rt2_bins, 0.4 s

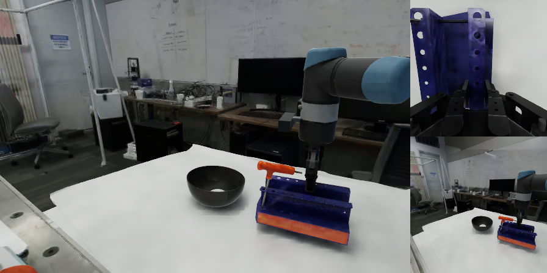R 554 -11 109, -1 0 -100, 38 -93 0, 21. Camera 321 538 405, 71 -64 -31, -67 -74 -2

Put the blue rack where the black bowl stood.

0 128 69 121 128 128 128 255
